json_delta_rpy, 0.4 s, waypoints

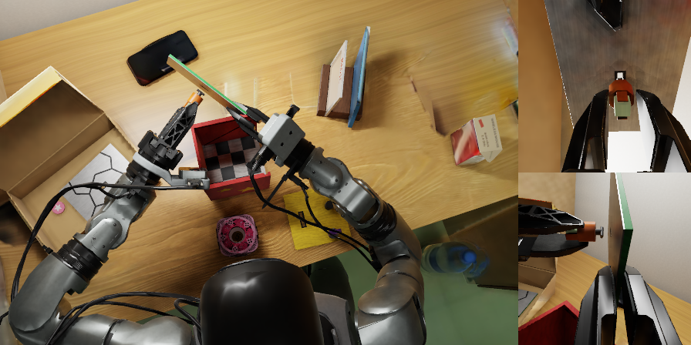R 335 9 223, 70 71 5, 70 -70 13, 4. L 345 74 231, 70 -70 14, 35 16 -92, 17. Camera 97 10 942, 19 -3 -98, -15 -99 0

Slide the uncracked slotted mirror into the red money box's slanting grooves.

{"right": {"rotation": {"roll": 0.0, "pitch": 0.1, "yaw": 0.0}, "grip": 0.00}, "left": {"position": {"x": 3.1, "y": -3.1, "z": 0.2}, "rotation": {"roll": -0.5, "pitch": 0.2, "yaw": -0.1}, "grip": 0.00}}
